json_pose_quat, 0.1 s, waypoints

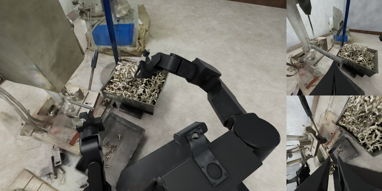R 509 -31 567, 41 56 -72, -7 -77 -64, 19. L 421 252 557, 96 -22 -17, -22 -97 -1, 0. Camera 40 187 1146, 49 -27 -83, -48 -88 0
{"right": {"position": [0.509, -0.031, 0.567], "rotation": [0.326, -0.921, 0.103, -0.186], "gripper": 0.019}, "left": {"position": [0.421, 0.252, 0.557], "rotation": [0.069, 0.758, -0.090, 0.642], "gripper": 0.000}}

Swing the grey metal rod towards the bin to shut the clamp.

{"right": {"rotation": [0.324, -0.922, 0.100, -0.184], "gripper": 0.020}, "left": {"position": [0.427, 0.245, 0.566], "rotation": [0.070, 0.750, -0.086, 0.652]}}
